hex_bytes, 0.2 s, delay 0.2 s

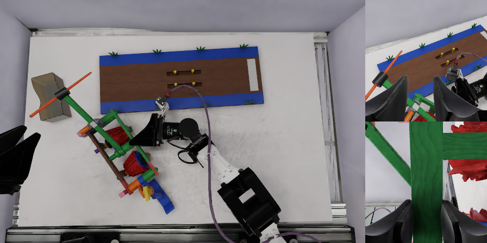R -146 738 36, -100 2 4, 2 100 1, 28. L -270 396 30, 44 9 90, 90 -9 -43, 23. Camera 841, 1 99 13, 100 -1 0

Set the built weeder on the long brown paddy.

7FF7597F180A8007EEFFF800800800800800800B82
